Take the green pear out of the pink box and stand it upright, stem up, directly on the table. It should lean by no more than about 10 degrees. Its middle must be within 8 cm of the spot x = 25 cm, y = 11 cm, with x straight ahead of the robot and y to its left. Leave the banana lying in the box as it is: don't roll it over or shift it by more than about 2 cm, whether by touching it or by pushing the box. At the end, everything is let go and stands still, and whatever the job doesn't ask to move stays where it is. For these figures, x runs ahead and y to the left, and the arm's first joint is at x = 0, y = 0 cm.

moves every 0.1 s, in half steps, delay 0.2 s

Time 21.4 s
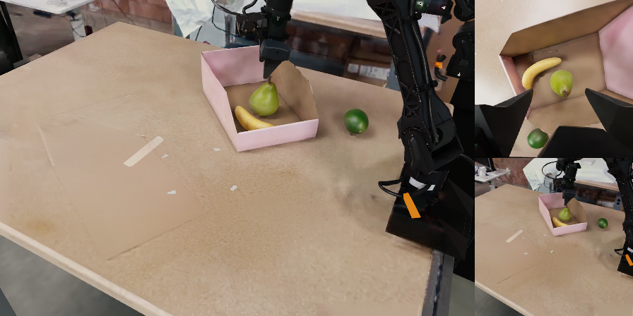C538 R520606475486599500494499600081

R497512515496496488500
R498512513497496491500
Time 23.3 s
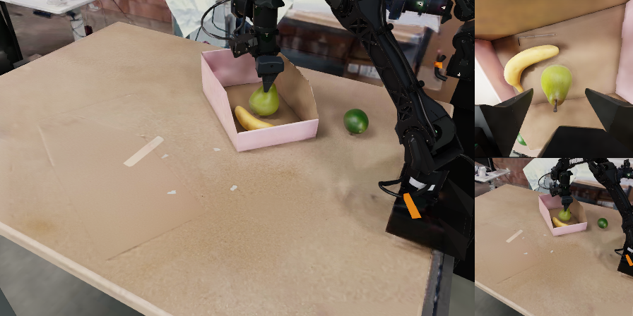C538 R521619480503600496488505599081

R504524498
R500518500
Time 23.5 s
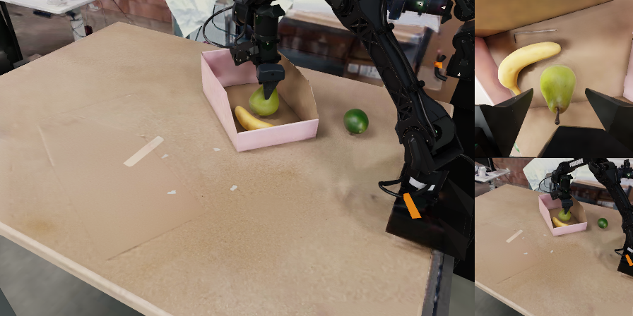C538 R521623480503600496488505599081

R500518500
R501518498
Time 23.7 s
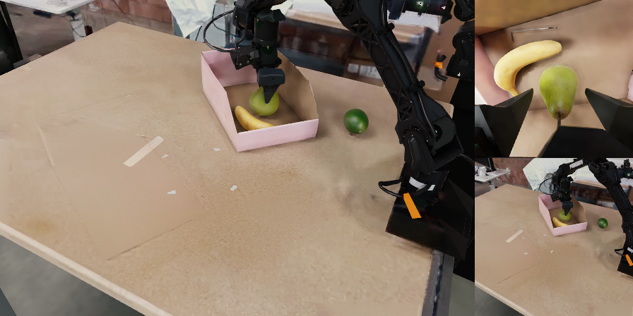C538 R522626479502600496488504599081

R501516498
R501512498
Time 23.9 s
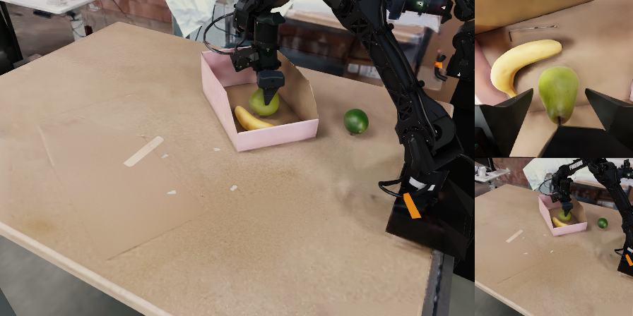C538 R522627479502600496488504599081

R500512500
R500512500
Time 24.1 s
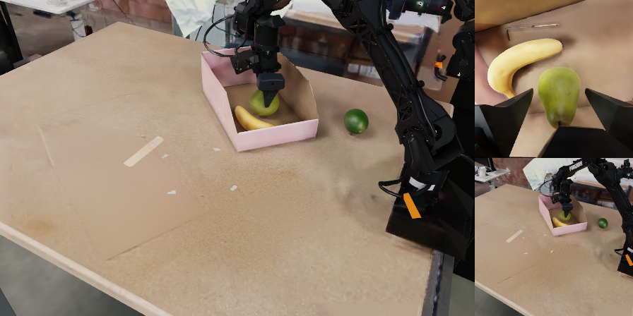C538 R522628479502600496488504599081

R501512498
R501508498
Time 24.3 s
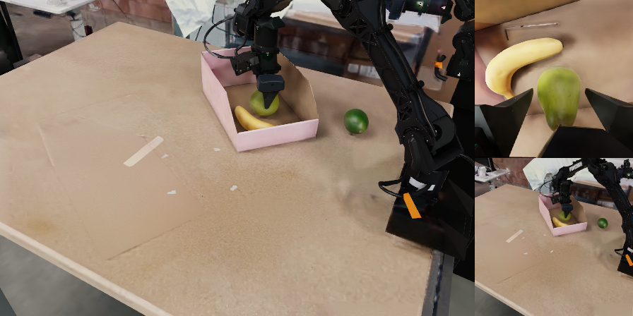C538 R522630479502600496488504599081

R501504498500500500460
R500502500500500500460
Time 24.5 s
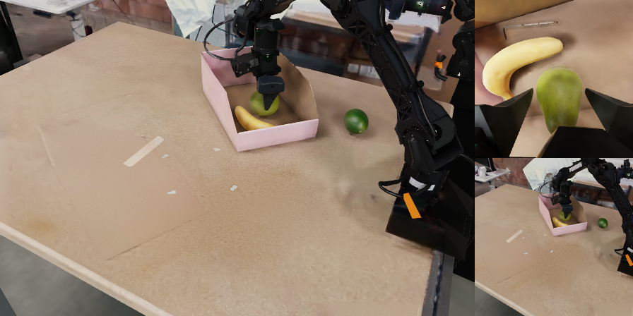C538 R522630479502600496488504599081

R500500500500500500460
R500500500500500500460
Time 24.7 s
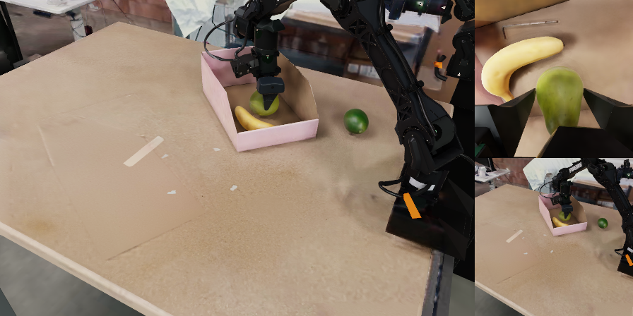C538 R522631479502600496488504599072

R500500500500500500460
R501500498500500500460
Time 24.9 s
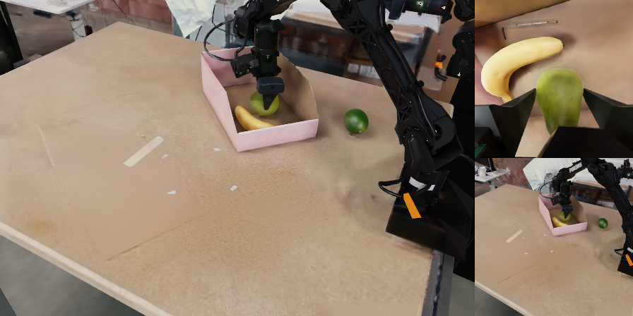C538 R522631479502600496488504599071

hold
hold
